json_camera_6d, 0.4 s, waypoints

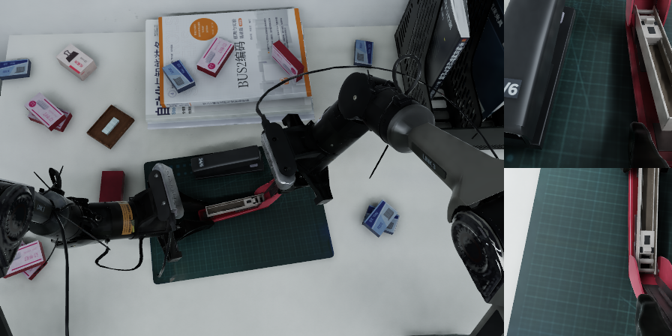R 48 18 818, -45 47 75, -31 -88 37, 25. L -82 79 873, 80 -2 60, 30 88 -37, 27. Camera 854, 0 -38 -93
{"right": {"position": [0.048, 0.018, 0.818], "rotation": [-0.836, 0.064, -0.544, -0.306, -0.879, 0.366], "gripper": 0.025}, "left": {"position": [-0.082, 0.079, 0.873], "rotation": [0.516, -0.473, -0.714, 0.298, 0.881, -0.368], "gripper": 0.027}}

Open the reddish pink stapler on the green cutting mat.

{"right": {"position": [0.051, 0.014, 0.818], "rotation": [-0.844, 0.060, -0.533, -0.289, -0.888, 0.358], "gripper": 0.022}, "left": {"position": [-0.084, 0.078, 0.874], "rotation": [0.518, -0.481, -0.708, 0.309, 0.876, -0.369], "gripper": 0.017}}
